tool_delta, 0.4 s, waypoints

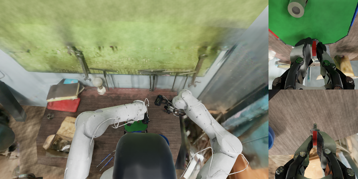R 260 1061 424, -22 97 11, 43 0 90, 8. L -21 1089 342, -25 97 2, -10 -1 -100, 8. Camera 1211, 2 87 49, 100 -2 0

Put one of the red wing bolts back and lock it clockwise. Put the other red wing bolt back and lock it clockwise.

R500500500500500500492 L500503500508500534492
